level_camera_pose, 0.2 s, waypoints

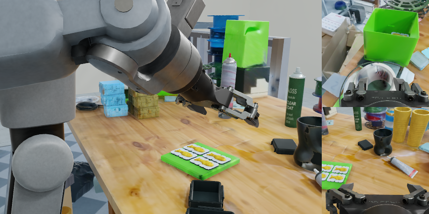R 123 182 560, 54 59 60, 74 1 -67, 103. L -175 263 1570, 45 72 53, 76 0 -65, 51. Camera 413, 0 27 96, 100 1 0
R531545390554559560574501433103 L456566642545572553576500435051

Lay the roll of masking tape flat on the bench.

L460569637545572553576500435050
